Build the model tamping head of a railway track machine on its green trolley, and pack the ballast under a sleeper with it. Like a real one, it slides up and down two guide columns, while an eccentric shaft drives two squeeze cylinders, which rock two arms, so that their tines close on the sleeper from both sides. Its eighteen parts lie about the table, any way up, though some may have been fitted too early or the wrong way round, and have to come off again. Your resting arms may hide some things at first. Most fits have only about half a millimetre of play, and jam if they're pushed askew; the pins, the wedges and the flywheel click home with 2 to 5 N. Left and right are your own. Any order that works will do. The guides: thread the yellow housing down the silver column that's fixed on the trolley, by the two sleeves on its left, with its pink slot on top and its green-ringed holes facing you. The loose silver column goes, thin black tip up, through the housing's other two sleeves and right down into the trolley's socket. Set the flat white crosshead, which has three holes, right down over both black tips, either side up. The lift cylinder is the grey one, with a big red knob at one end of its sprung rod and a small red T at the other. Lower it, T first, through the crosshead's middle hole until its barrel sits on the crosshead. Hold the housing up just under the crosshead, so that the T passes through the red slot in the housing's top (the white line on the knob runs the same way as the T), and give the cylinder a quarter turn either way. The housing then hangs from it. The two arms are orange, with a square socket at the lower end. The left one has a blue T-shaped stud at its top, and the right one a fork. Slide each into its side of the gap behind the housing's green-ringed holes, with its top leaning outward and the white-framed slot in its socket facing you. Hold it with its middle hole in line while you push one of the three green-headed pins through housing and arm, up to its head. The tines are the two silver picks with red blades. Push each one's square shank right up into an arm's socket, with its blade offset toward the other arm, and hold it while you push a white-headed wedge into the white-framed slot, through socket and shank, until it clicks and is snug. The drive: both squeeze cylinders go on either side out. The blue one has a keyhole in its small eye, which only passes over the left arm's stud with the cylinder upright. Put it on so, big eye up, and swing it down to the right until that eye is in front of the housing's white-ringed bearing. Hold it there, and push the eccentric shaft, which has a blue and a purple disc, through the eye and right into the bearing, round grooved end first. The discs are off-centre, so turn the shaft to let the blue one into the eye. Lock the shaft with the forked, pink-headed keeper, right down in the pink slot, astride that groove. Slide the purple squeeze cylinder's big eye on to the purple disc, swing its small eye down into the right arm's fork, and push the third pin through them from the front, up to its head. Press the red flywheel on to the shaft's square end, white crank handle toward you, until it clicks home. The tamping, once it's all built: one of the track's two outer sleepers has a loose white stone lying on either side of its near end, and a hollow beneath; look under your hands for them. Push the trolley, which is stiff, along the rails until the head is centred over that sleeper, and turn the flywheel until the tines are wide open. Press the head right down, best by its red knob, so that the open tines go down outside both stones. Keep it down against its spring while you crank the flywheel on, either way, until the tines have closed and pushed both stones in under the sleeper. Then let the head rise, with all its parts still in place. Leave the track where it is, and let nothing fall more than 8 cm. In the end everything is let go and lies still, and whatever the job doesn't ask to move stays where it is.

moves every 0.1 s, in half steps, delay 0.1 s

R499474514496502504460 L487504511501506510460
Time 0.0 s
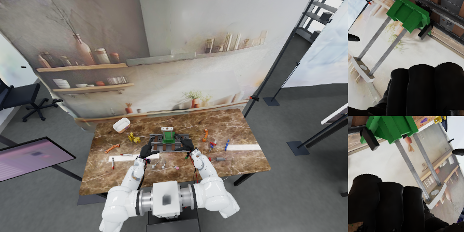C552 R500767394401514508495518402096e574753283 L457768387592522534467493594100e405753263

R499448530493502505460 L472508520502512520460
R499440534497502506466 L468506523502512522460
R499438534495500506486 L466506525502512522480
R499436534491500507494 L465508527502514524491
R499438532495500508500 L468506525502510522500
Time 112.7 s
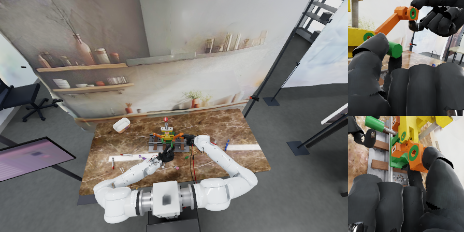C552 R512749399428502570492400495016e599726311 L489765388527456586586550499014e388741300

R490500501
R488500501e497498512
R490502501e499496510
R490502501
R488502501
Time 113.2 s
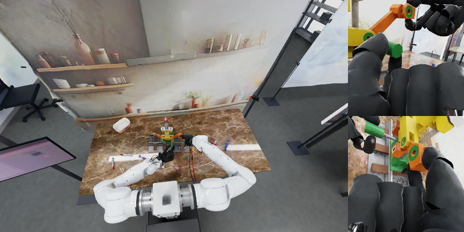C552 R509749399428502570492400495016e597727313 L489765388527456586586550499014e388741300

R490500501
hold
hold
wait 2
L501500506
L503498512502498498490
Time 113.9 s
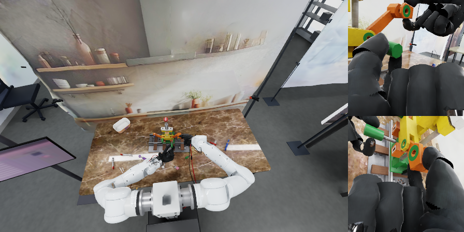C552 R507749399428502570492400495016e596728314 L489765388527456586586550499014e388741300

R500500500500502500490 L501496516
L500494518504496500490
L501496514
L501496506
hold
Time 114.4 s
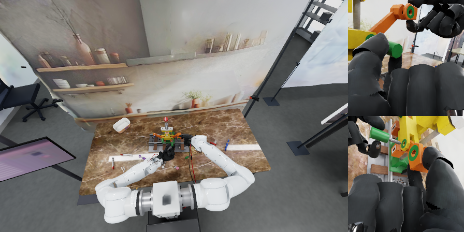C552 R507749400429502570492400495016e596728314 L490765391524455586587550501014e390742301

hold
hold
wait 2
L499500506
L499500512
L499500510
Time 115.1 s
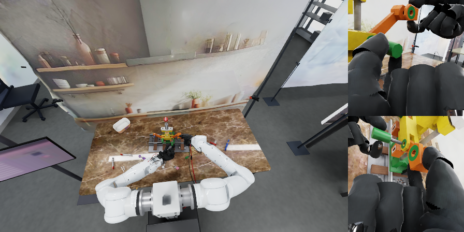C552 R507749400429502570492400495016e596728314 L490764392525455586587550502014e390742302

L501500512
L501500514
L501500510
L499500510
L501500512
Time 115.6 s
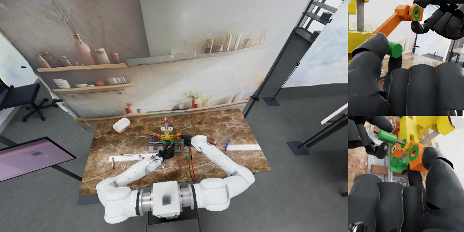C552 R507749399429502570492400495016e596728314 L490764395525454586587550502014e391742303

L499500512
L499500512
L501500514
L501500512
L499500512
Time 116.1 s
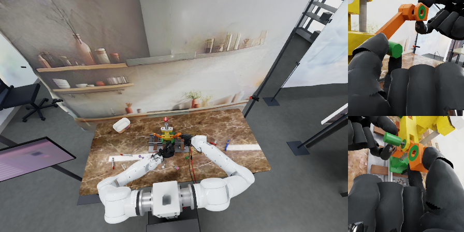C552 R507749399429502570492400495016e596728314 L490764397525454586587550502014e392742304

L499500514
L501500514
L499500512
L499500510
L499500510
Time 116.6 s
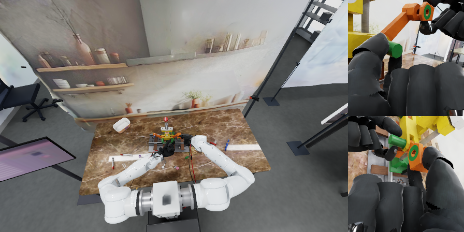C552 R507749400429502570492400495016e596728314 L490764400525454585587550501014e393742306

L499500508
L500500500
hold
L500500498
hold
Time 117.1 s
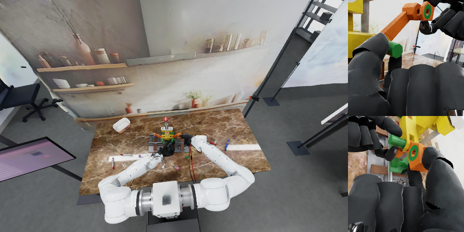C552 R507749400429502571492400495016e596728314 L490764400525455586587550501013e393742306

hold
hold
R500500498500500500518 L498500498500502500517
R500500498500500500518 L498500498500502500517
R500500500500500500514 L500500500500500500513
hold
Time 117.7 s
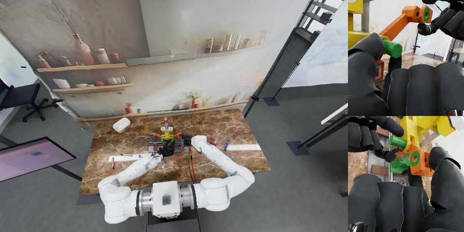C552 R507748399429502570492400495027e596728314 L490764400525455585587550501023e393742306

hold
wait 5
R514498497 L483524486502502502500
R531498493 L468546473504502504500
R531498495 L468554473
R535498491 L466540481509508515500
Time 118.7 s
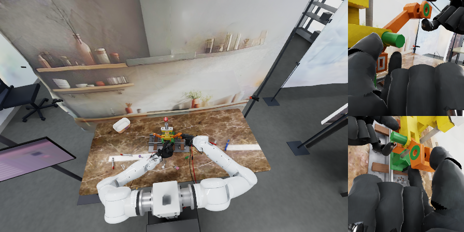C552 R511748399429502570492400495028e599725312 L486768397526453584586551502024e391741304

R541498488 L457528486522514524500
R531500493 L446526497526514528500
R510502497 L452520498524514528500
L454516500526514528500
L452514500526514528500
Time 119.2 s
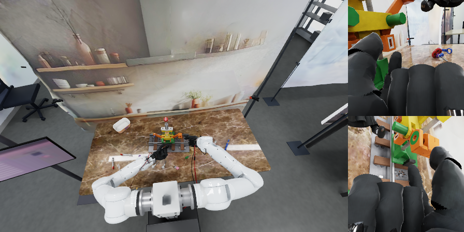C552 R516748397429502570492400495028e603721308 L477774394546445570574567503024e385737303

L452516500524514528500
L452516500526514528500e482484496
L454516500526514528500e484484497
L452514502524512526500
L452514500524512528500
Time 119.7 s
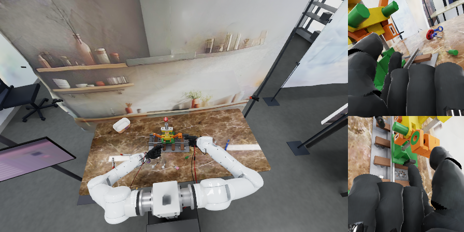C552 R516748397429502570492400495028e603721308 L467777393568445549557581512024e381732304

L452514500526512528500
L452514500526514528500
L452514500526514528500
L452512500526514528500
L454514500526514528500
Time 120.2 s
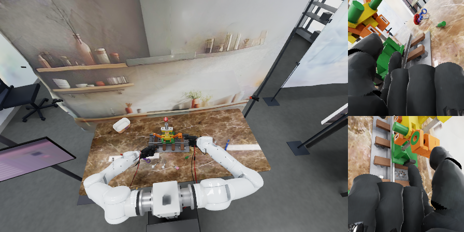C552 R516748397429502570492400495028e603721308 L456780392585455527538589526024e378727305

L454514500526512526500
L452514500524512526500
L452514498524514528500
L454512500526514528500
L454512500526514528500
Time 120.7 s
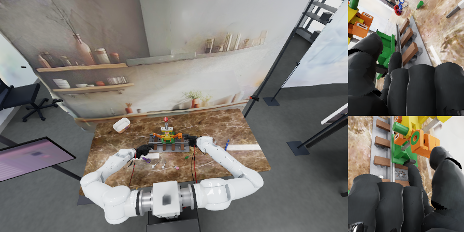C552 R516748397429502570492400495028e603721308 L445784392596474507521588543024e375722306

L454512498526514528500
L452512498526514526500
L452512498524514526500e491492491
L452514498524512528500
L454510500526512526500
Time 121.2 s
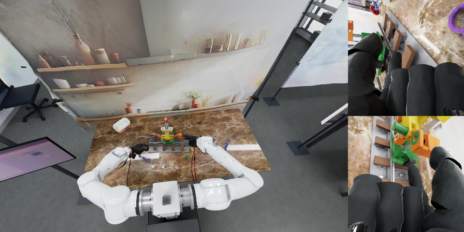C552 R516748397429502570492400495028e603721308 L435787391599499490507579560024e373719306

L456512498526514526500
L454510498526514526500
L452512498526512528500
L452512498526512528500
L458512496524514526500
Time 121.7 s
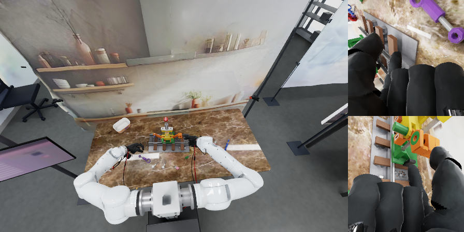C552 R516748397429502570492400495028e603721308 L424790390594526480498563577024e371715304

L456512496524514526500
L456512496526514526500
L454510496526514526500
L456512496524514526500
L456512496524514526500
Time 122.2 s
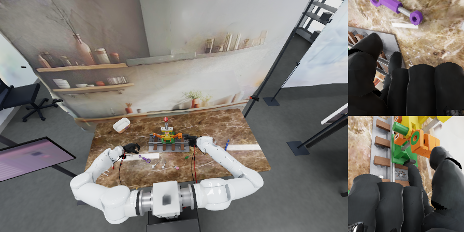C552 R516748397429502570492400495028e603721308 L413793390582553477497543590024e368712301

L456512496526514526500
L456510496526514526500
L456512494524514526500
L457512492524514526500
L474508494515506515500
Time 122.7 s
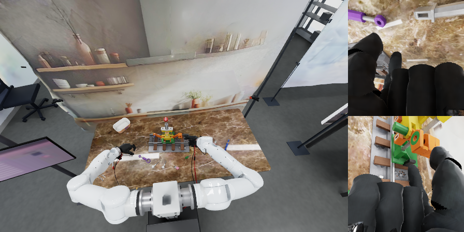C552 R516748397429502570492400495028e603721308 L403796389563575483502521598024e367710298

L476510494511506513500
L474512494515510517500
L470512493515508517500
L483508492507504509500
L487508493505502507500
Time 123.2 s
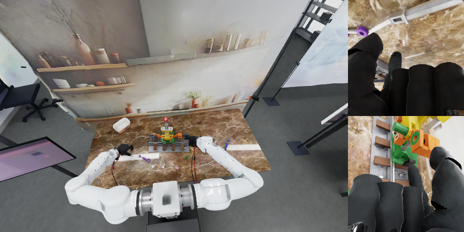C552 R516748397429502570492400495028e603721308 L397797389551585489507509599024e366709296

L484508495507504509500
L483508492507504511500
L482508494507504511500
L482508494507504509500
L484508495507504507500
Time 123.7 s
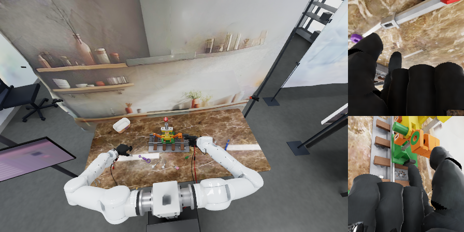C552 R516748397429502570492400495028e603721308 L394798389544589493510502599024e365709295

L489506493504502504500
L493506493
L496504496
L496504496
L498504496
L498504496
L498504496
L498504496
L498504496
L498502498
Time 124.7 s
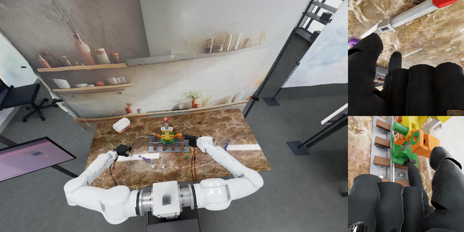C552 R516748397429502570492400495028e603721308 L392799388542591495512500599024e365709295

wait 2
L504520500500498502500
L510534501
L516536499498498500500
L512530501
L510524501
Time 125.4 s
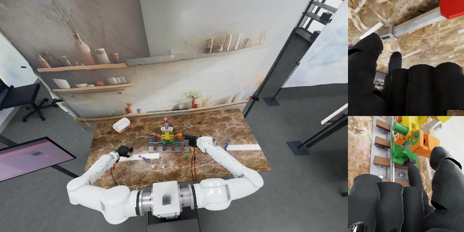C552 R516748397429502570492400495028e603721308 L394805389541591495510500599024e367711297

L510520499500498500500
L508518499
L506512501
L506510501
L506512501
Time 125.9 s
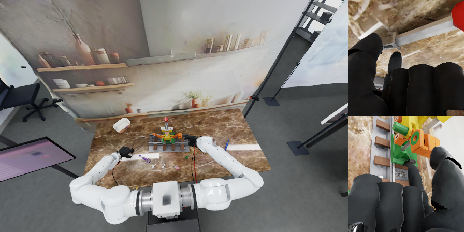C552 R516748397429502570492400495028e603721308 L395809389541591496509500600024e368714298

L508516499
L506512499
L504506498
hold
hold
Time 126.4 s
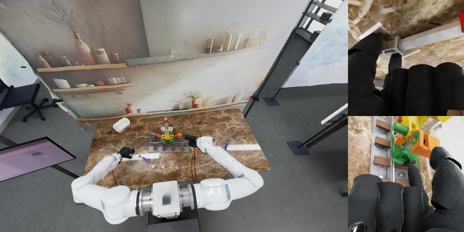C552 R516748397429502570492400495028e603721308 L396811389541591496509500600024e369715299

hold
L504500500500500500475
L504500498500500500475
L502500498498498500495
L502500498498500500494
L502500498500500500494
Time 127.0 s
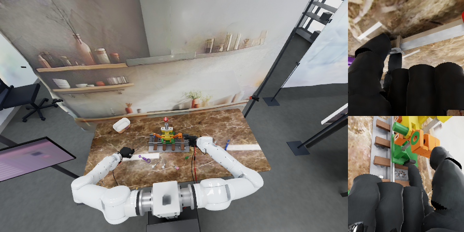C552 R516748397429502570492400495028e603721308 L397811389541591496508500600009e369715299

hold
hold
hold
hold
R493494485495500510500 L508472499496502498494
R488490473490500519500 L514442497494504495494
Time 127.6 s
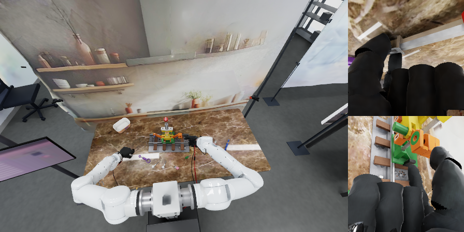C552 R516748397429502570493400496028e604720308 L397810388541591495509502600009e368714298

R487490467488498523500 L516418505499504494494
R494496479493500513500 L509442509
R494496481493500511500 L524454504497506490494
R488494475490500517500 L540452498489510485494
R487492471488500521500 L548438500487510483494
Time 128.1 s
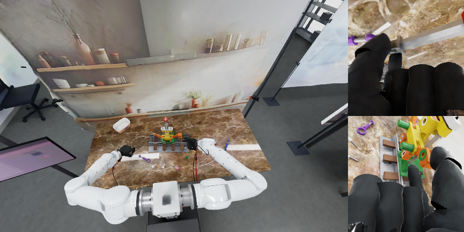C552 R513746390429496570509401504028e606718304 L403798386547587487514507599009e365709296

R492496479491500513500 L532454505493506489494
R492496481493498513500 L532458503493508489494
R488494477490498519500 L542452498489510485494
R486496473488500523500 L552440501490510481494
R493498483493500513500 L534458503495506488494
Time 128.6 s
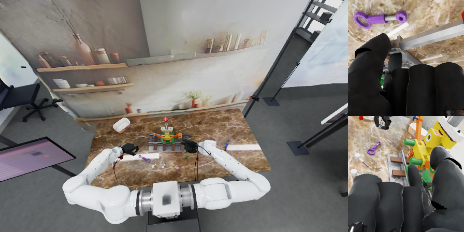C552 R510744384429490570526404512028e608716300 L413788384556579474523515596009e365707296

R491498483493500513500 L534460501493508489494
R488494479490500519500 L545452496487510485494
R486496475486498523500 L556438501490512481494
R491500485491500513500 L536458503495508490494
R493500487493500513500 L534460501493508489494
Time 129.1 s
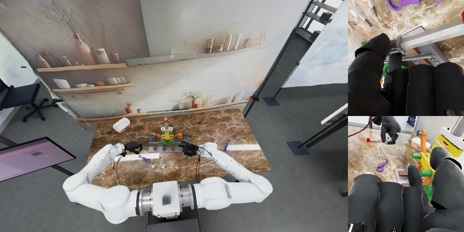C552 R507742379431485571540411520028e609715297 L424777382563568462533521592009e365706299

R487496483490500519500 L544452498489510485494
R484496478488498523500 L554442499488514481494
R491500487493500513500 L536460501493508487494
R491500487491500513500 L534460503493508489494e507510511
R487496485488500519500 L543452496489510485494e509510515
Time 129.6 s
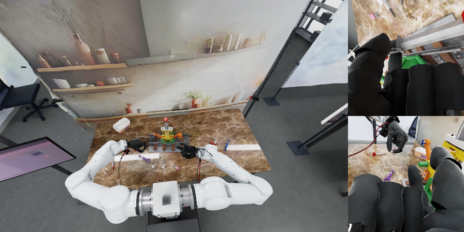C552 R504741376433480572552419527028e608716295 L433768380566556450543526587009e367706303

R484498480488498523500 L557442495488512481494
R491502487493500515500 L534464497493508489494
R489502489491500515500 L536462499495508490494
R485500487488500519500 L545454496489510485494
R484500482488498523500 L555444495488512481494
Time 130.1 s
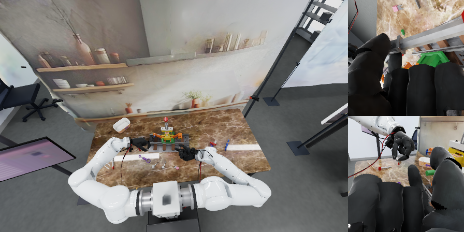C552 R500740372436475573565431533028e607719293 L444758378568542440553528580009e369707307

R489502489491498515500 L534464499493508489494
R489504491491500513500 L532466499491508489494
R485502489490500519500 L543454496487510485494
R483500484486498523500 L555446493487512483494
R489504491491498515500 L534464497493508489494
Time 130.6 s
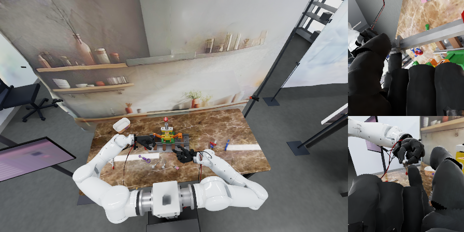C552 R497739369440471575575446538028e604724291 L455747376567526430564529572009e372708312

R489502493493500515500 L534464497493508489494
R485502491488500519500 L543454496487510485494
R481504486486498523500 L555444493486512481494e526518526
R489504491491498515500 L534462497493508487494e517516516
R489504493491498515500 L534464497493508487494
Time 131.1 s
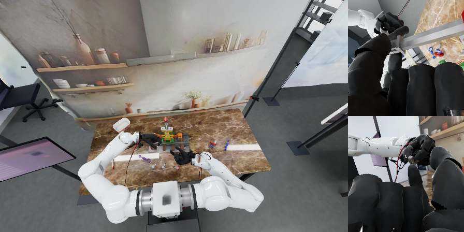C552 R493739367445468577582462543028e601730289 L465737374563510423573527563009e376710318

R484502495490498519500 L545456494487510485494
R481502492488500523500 L557446491486512481494
R488502495493500515500 L534462497493508487494
R488504495491498513500 L532464497493508489494
R486504497491498515500 L536458497491508487494
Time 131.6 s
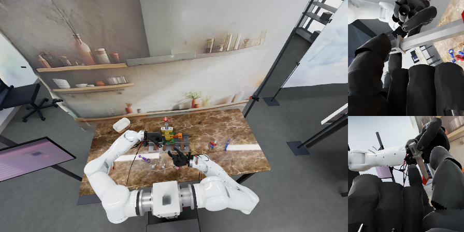C552 R490739366449466579586478546028e596736287 L475728372557495418580524554009e381713323

R484502497490500517500 L541456494491508487494
R488502497493500513500 L530464497493506489494
R490502497495498512500 L522472498495506491494
R486502499490498517500 L512482501498504496494
R480502498488498523500 L504490502
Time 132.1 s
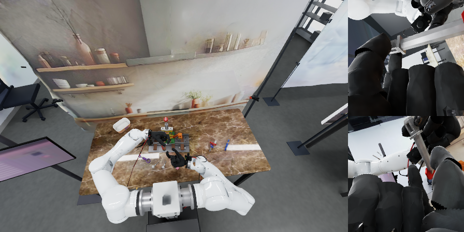C552 R487739365453465581588492547028e592740286 L482721371551484415585521548009e386714326

R480504498488498523500 L500492504
R488504499493500511500 L500494504
R490502501493500509500 L500494502
R488502501493500515500 L500494502
R484504501490498519500 L500494502
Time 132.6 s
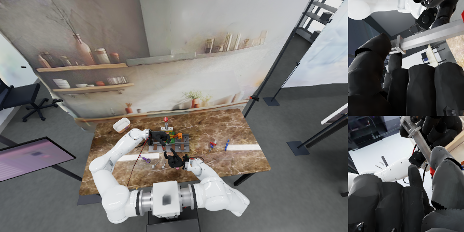C552 R484740365458465584588508548028e586745286 L483721371551484415585521548009e386714326

R484506501490498517500e485512515 L500494502
R490502501495500512500e496502518 L500494502
R494504499 L500494502
L500494504
L500494504
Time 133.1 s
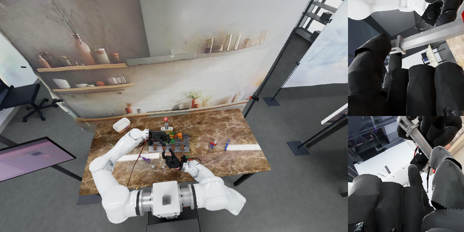C552 R482740365461465585586520547028e583747287 L483721371551484415586521548009e386714327

L500494502
L500494500
L500494502
L500496502
L500496502
L500496502
L500496502
L500496502
L500496502
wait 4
R491492515498500500500
R484488527496500500500
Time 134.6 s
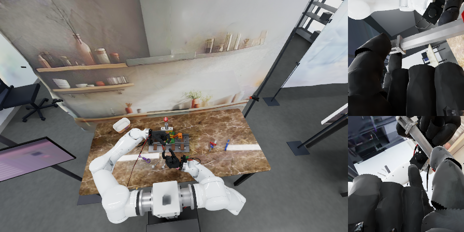C552 R481740366461465585586520547028e583747288 L483720371551485415586520548009e386714327

R483484529
R486488523498500502500
R489490515
R491494513
R493494513
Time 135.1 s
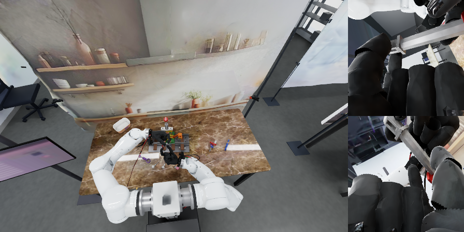C552 R478738371461467586586521547028e581749292 L483720371551485415586520548009e386714327

R493494515498500500500e500498518
R493494513e500498518
R493494511
R495496510
R497498506
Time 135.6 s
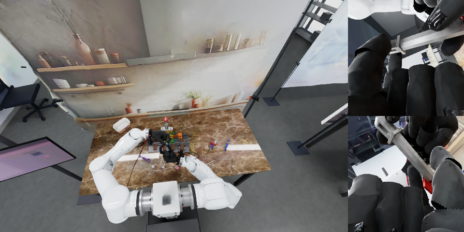C552 R477736374461467586586521547028e580749295 L483720371551485415586520548009e386714327

hold
hold
hold
R498500500498500502471
R498500500498502502471
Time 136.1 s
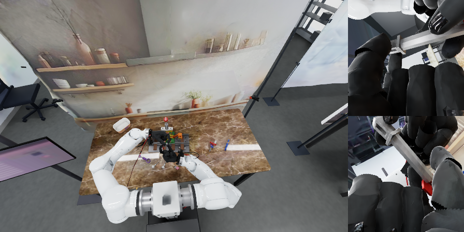C552 R476736375461467586586521547019e580749296 L483720371551485415586520548009e386714327

R498500500498502502493
R500500500498500502493
R500500500500500500493
hold
hold
